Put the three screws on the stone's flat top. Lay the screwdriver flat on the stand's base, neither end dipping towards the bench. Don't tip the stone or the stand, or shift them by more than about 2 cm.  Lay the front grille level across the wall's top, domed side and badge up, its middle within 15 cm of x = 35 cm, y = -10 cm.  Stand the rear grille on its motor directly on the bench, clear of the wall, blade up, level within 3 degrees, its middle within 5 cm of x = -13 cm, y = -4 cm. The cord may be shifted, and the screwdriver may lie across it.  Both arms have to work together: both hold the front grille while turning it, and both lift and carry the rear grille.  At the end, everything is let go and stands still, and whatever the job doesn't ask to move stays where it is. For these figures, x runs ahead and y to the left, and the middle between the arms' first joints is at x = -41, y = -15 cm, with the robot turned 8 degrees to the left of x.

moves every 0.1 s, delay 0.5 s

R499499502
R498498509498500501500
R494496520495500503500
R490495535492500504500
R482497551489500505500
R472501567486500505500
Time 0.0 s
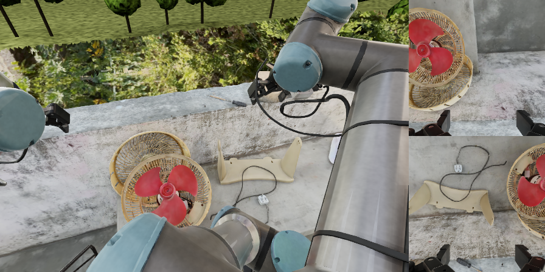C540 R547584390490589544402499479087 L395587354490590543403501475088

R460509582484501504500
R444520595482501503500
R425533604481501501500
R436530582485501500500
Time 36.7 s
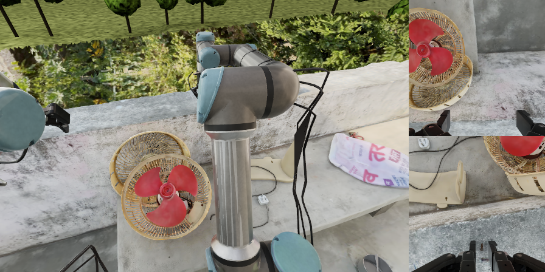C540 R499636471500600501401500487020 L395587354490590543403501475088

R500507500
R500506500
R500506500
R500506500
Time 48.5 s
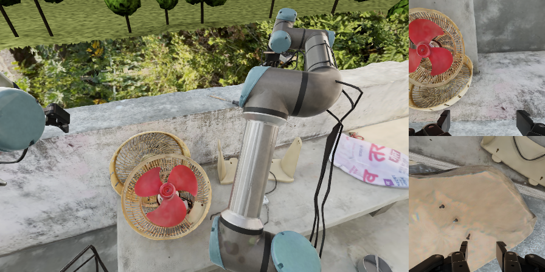C540 R580616507497596528417513446042 L395587354490590543403501475088

R500495500
R500496499
R500496499
R500497499
R500497499
R499498500
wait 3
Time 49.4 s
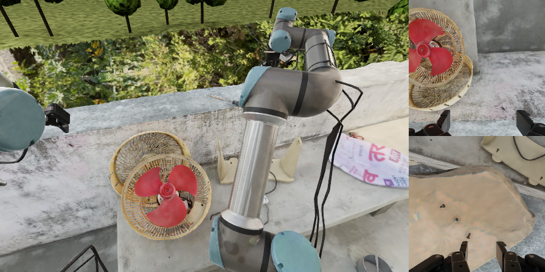C540 R580615507497596528417513446042 L395587354490590543403501475088

R487503493498496499500
R456513474492485497500
R418525446485471494500
R388535418478459492500
R404530427481465493500
R405530418480463493500
R425525428483469495500
R447518446488477496500
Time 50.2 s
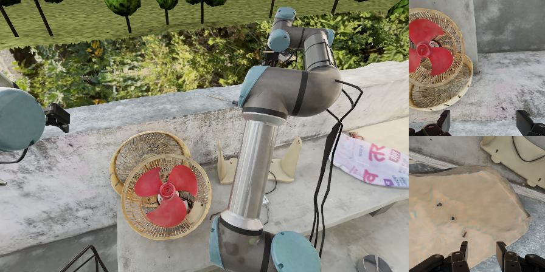C540 R576615505497597526419513442042 L395587354490590543403501475088

R466512464492485498500
R482507480495492499500
R491504490497496500500
R496502495
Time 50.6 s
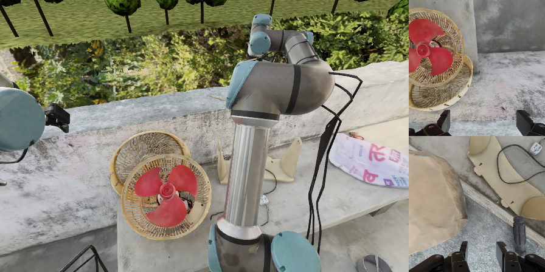C540 R553622487498600509441506419042 L395587354490590543403501475088

R498501497
R499501498
hold
hold
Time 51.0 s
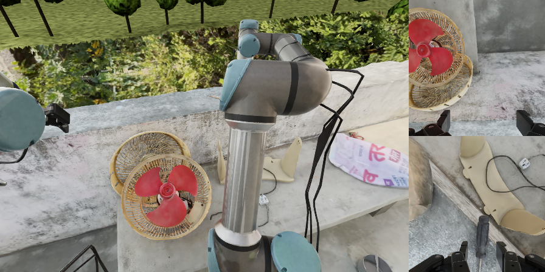C540 R543626476500600501454501411042 L395587354490590543403501475088

hold
R501503500
R501506500500501500500
R502509501501502499500
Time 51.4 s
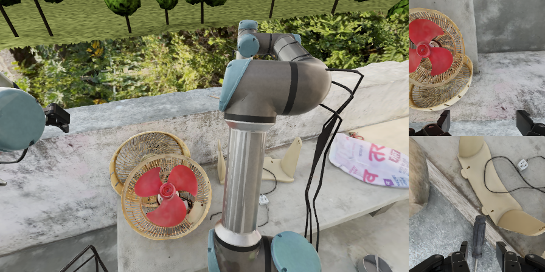C540 R542626475500600500455499411042 L395587354490590543403501475088

R502512501501503499500
R502513501501503499500
R502513501501503499500
R502512501
R502511501500503500500
R502510501
R502510501
